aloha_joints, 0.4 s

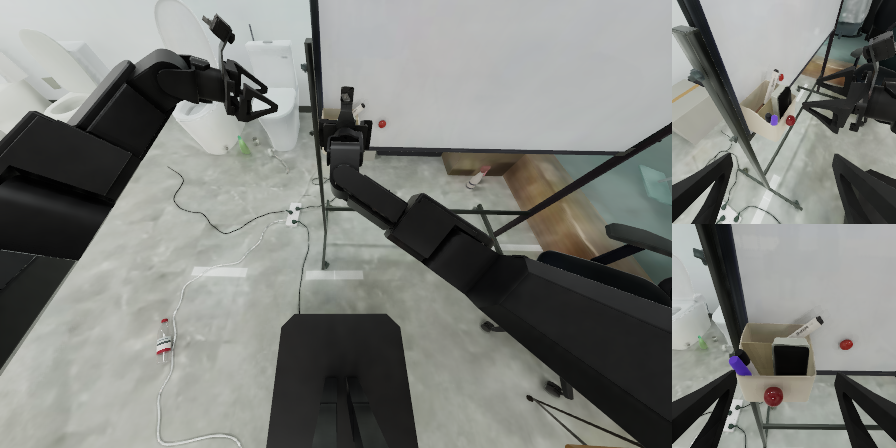R joints -40 0 56 -80 -14 -57 34, 706 0 1029, 98 -4 -20, -4 -100 -1, 82. L joints 57 -38 -41 64 69 -52 -42, 692 185 1104, 39 -82 -42, -90 -43 -1, 85. Torso joints 40. Base. Camera 218 26 1337, 50 0 -87, 0 -100 0
[0.998, -0.665, -0.712, 1.116, 1.196, -0.911, -0.736, 0.85, -0.699, 0.007, 0.972, -1.388, -0.253, -0.987, 0.594, 0.82, 0.040, 0.000, 0.000, 0.000]

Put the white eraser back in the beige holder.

[0.998, -0.665, -0.712, 1.116, 1.196, -0.911, -0.736, 0.85, -0.699, 0.011, 0.977, -1.392, -0.263, -0.990, 0.594, 0.82, 0.040, 0.000, 0.000, 0.000]
